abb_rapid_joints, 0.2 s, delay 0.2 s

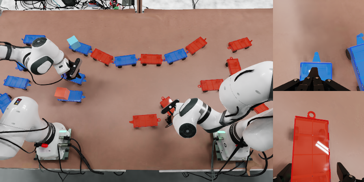R joints 31 9 43 -159 -74 146 104, 138 -210 32, 45 -7 -89, 54 -77 34, 88. L joints 75 31 -75 -155 44 153 70, 367 412 59, -7 -21 -98, -94 34 0, 0. Camera -93 17 1041, 34 1 -94, 0 -100 -1
T_ROB_R: MoveAbsJ [30.7,8.8,42.8,-158.7,-73.9,145.7,104.2], vmax, fine, tool0;
T_ROB_R: g_MoveTo 88.5;
T_ROB_L: MoveAbsJ [74.9,30.8,-74.7,-155.4,43.8,153.3,69.6], vmax, fine, tool0;
T_ROB_L: g_MoveTo 0.0;

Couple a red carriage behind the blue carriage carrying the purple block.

T_ROB_R: MoveAbsJ [30.6,11.5,41.7,-157.5,-76.2,145.3,105.4], vmax, fine, tool0;
T_ROB_R: g_MoveTo 85.2;
T_ROB_L: MoveAbsJ [70.9,30.7,-70.4,-154.6,45.2,154.3,68.8], vmax, fine, tool0;
T_ROB_L: g_MoveTo 0.4;
